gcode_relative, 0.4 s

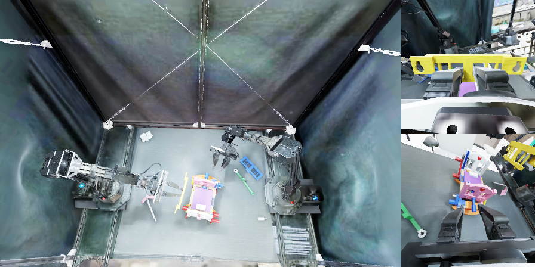R 106 -97 126, -81 34 -48, 15 91 38, 31. L -41 80 223, -22 -97 -12, -96 24 -16, 15. Camera -262 9 1215, 47 -1 -88, 2 -100 2

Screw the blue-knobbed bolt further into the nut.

T1 G91 G1 X0.0 Y0.0 Z0.0 A0.0 B0.0 C0.0 S31.6
T2 G91 G1 X7.9 Y-10.0 Z-61.1 A-2.0 B7.8 C0.6 S0.0
